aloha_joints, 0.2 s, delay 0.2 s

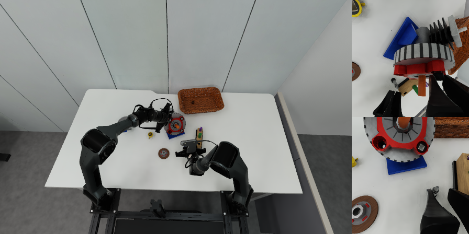R joints 59 115 -30 62 -50 -17, 286 -93 54, 79 13 -60, 16 -99 0, 28. L joints -32 111 -76 -19 26 -80, 394 14 155, 35 -46 -82, 76 -37 53, 16. Camera -117 -13 1014, 52 -1 -85, 2 -100 2
[-0.565, 1.936, -1.330, -0.333, 0.448, -1.395, 0.16, 1.029, 2.006, -0.530, 1.076, -0.864, -0.295, 0.28]

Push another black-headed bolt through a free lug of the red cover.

[-0.563, 1.941, -1.327, -0.317, 0.434, -1.408, 0.31, 1.029, 2.006, -0.530, 1.076, -0.864, -0.295, 0.30]
